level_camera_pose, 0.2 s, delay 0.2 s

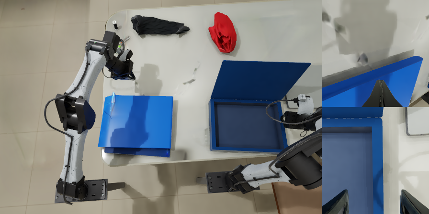R 540 839 244, 3 92 39, 100 0 -6, 56. L -141 818 438, 49 87 -3, 87 -49 -4, 0. Camera 952, -2 94 34, 100 2 0
R635710311503592539600500494056 L465704359549587497587451496000

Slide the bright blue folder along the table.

R635713312500591540600502495056 L468708357552585491585448499000
